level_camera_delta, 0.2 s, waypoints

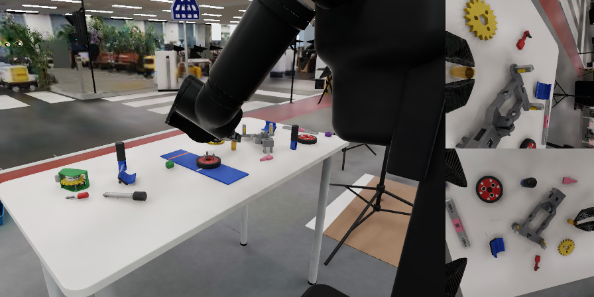R 359 142 1262, -40 91 3, -58 -28 77, 95. L 42 358 1105, 35 50 79, 92 0 -40, 19. Camera 403, 0 34 94, 100 0 0

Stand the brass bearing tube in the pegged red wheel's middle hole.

R500500500500500500500 L498501500500500500481
